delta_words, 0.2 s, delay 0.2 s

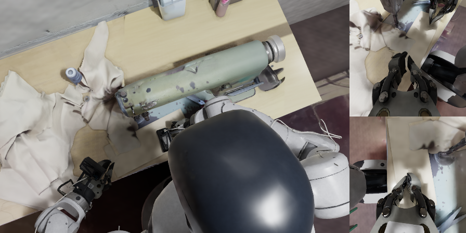R -27 1142 113, -67 71 -22, -32 0 95, 0. L -206 1097 26, 48 53 70, 83 1 -56, 0. Camera 1173, 0 99 17, 100 0 0

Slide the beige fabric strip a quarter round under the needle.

R down 5 near 1 tipaway 0 L right 21 down 10 away 9 tipaway 0
